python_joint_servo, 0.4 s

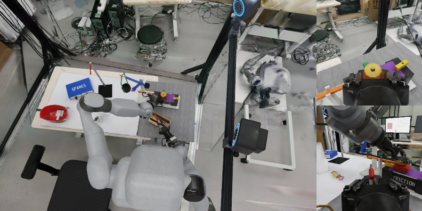R joints -91 67 12 127 6 -15 -9, 387 -8 158, 79 57 -24, 59 -81 0, 14. L joints -38 -67 100 -100 -119 -9 -35, 602 -33 137, 69 -37 -62, -47 -88 0, 45. Camera 62 -32 1294, 36 2 -93, 10 -99 1
right.servo_j([-1.582, 1.176, 0.209, 2.225, 0.108, -0.261, -0.151])
right.gripper.move(0.014)
left.servo_j([-0.671, -1.171, 1.754, -1.753, -2.079, -0.153, -0.603])
left.gripper.move(0.045)

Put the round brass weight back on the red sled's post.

right.gripper.move(0.000)
left.servo_j([-0.671, -1.171, 1.754, -1.751, -2.077, -0.153, -0.601])
left.gripper.move(0.003)
